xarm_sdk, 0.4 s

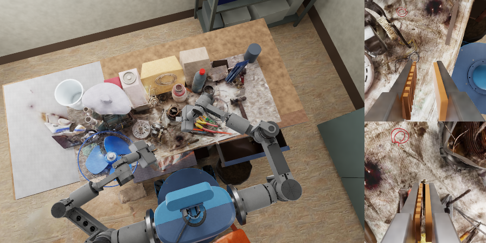R 470 -83 77, 11 24 -96, 94 -34 3, 2. L 359 116 119, 19 -50 -85, -94 -34 -1, 14. Camera 175 3 1348, 23 -7 -97, -28 -96 0
right.set_servo_cartesian([470.1, -82.5, 77.2, 178.5, -15.2, 70.7])
right.set_gripper_position(29)
left.set_servo_cartesian([358.7, 115.6, 118.5, -179.6, -31.9, -70.2])
left.set_gripper_position(175)

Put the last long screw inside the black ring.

right.set_servo_cartesian([545.7, -167.6, 70.1, 176.4, -18.7, 42.1])
right.set_gripper_position(0)
left.set_servo_cartesian([357.6, 113.2, 118.5, -179.9, -32.2, -69.9])
left.set_gripper_position(163)
